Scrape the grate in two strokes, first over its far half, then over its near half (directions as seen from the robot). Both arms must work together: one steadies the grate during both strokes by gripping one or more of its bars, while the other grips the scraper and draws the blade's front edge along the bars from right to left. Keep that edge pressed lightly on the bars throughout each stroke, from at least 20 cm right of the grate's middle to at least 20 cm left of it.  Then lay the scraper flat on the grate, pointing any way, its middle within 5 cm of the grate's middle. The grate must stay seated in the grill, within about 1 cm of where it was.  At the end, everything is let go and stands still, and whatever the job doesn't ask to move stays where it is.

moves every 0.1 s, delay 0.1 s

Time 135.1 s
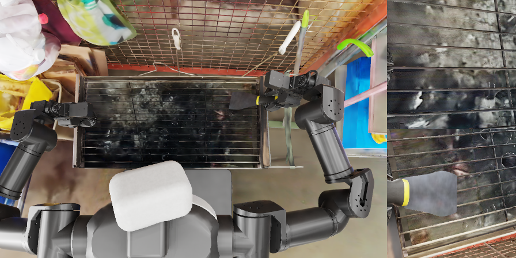C582 R565805317461592504517504598031e604742231 L409828300538593501501500400003e363755218

R501504499e502496500
R500503499e502495500
R502502498
R502502499
R502502499
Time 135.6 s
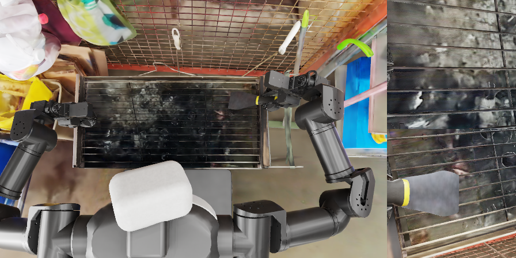C582 R566807317461592503518504598031e603742232 L409828300538593501501500400003e363755218

R502502499
R501501499
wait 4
R490501500
R481502500
R467502501500499499490
R462501501
R461500500500498500490
R464501501500498499490
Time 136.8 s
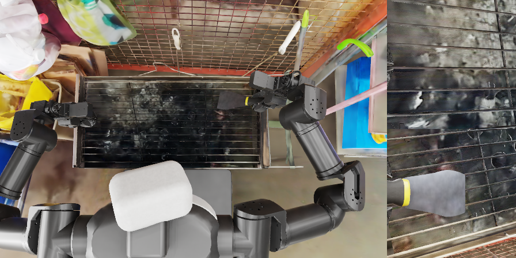C582 R553808316464593503519505598031e600745235 L409828300538593501501500400003e363755218

R462501501500498499490
R463501500499499499490
R463501501
R460501501500498500490
R463501500500498499490
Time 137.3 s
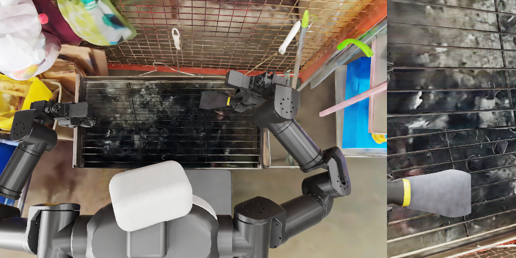C582 R536810316467594501519505598031e593751243 L409828300538593501501500400003e363755218

R463501501
R461502501500498499490
R463502500e482502523
R463502500499498499490e482500523
R463502501
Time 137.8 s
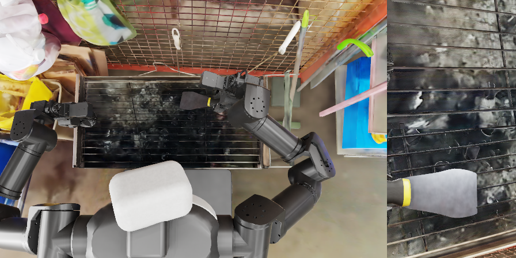C582 R519812316470595500519506598031e583754253 L409828300538593501501500400003e363755218

R463502501499499499490
R465502501
R463502501500499499490
R464502501500498498490
R464501501
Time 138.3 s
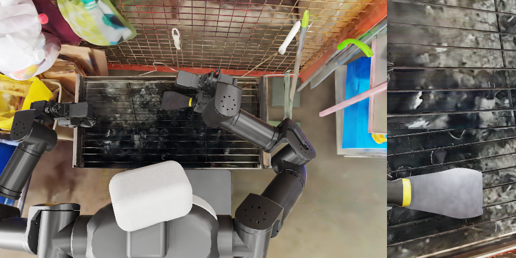C582 R501814316473596499518507598031e571756263 L409828300538593501501500400003e363755218

R463501501499499499490
R465501501
R465501501500499498490
R463502502
R463501501500499499490
